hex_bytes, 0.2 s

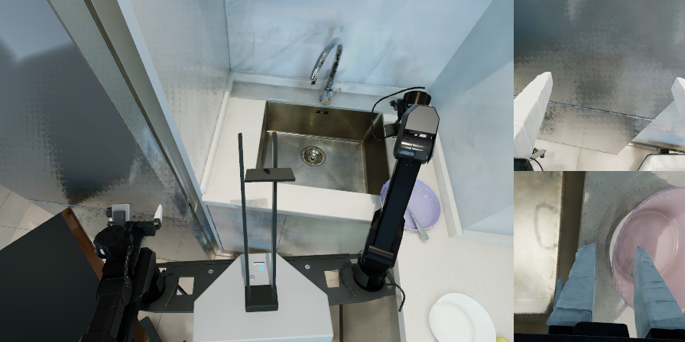R 540 861 645, 25 88 40, 96 -26 -4, 30. L -327 764 305, -7 36 93, 100 5 6, 101. Camera 904, 1 87 50, 100 -1 0

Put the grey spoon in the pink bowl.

7F77EE809800800800AA2800800800800800800000
